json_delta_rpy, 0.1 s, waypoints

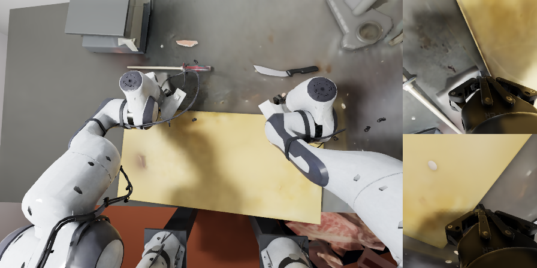R 610 -254 24, 2 0 -100, 86 51 2, 0. L 655 258 14, 1 0 -100, -86 51 0, 0. Camera 464 -3 833, 6 11 -99, 0 -99 -11

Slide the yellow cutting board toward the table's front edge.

{"right": {"position": {"x": -1.6, "y": 1.1, "z": -0.1}, "rotation": {"roll": -0.1, "pitch": 0.4, "yaw": -0.1}}, "left": {"position": {"x": -3.8, "y": -0.8, "z": 1.6}, "rotation": {"roll": 0.0, "pitch": -0.1, "yaw": 0.0}}}
